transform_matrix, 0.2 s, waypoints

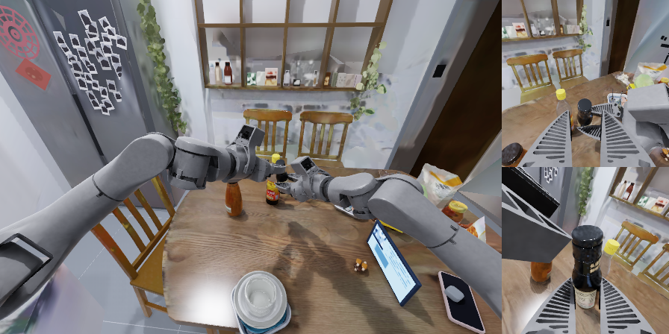R 652 -92 218, 79 37 -49, 55 -78 30, 44. L 593 -48 325, 70 -53 -47, -61 -80 0, 54. Base. Camera 50 27 671, 84 0 -54, 0 -100 0
right matrix: 0.269 0.549 0.791 0.652 0.502 -0.781 0.372 -0.092 0.822 0.297 -0.486 0.218; gripper: 0.044
left matrix: 0.378 -0.605 0.701 0.593 -0.283 -0.796 -0.535 -0.048 0.881 0.004 -0.472 0.325; gripper: 0.054
base: 0.000 0.000 0.000

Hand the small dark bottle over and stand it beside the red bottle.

right matrix: 0.270 0.550 0.790 0.652 0.502 -0.781 0.372 -0.092 0.822 0.296 -0.487 0.218; gripper: 0.000
left matrix: 0.378 -0.605 0.701 0.594 -0.283 -0.796 -0.535 -0.048 0.881 0.004 -0.472 0.326; gripper: 0.056
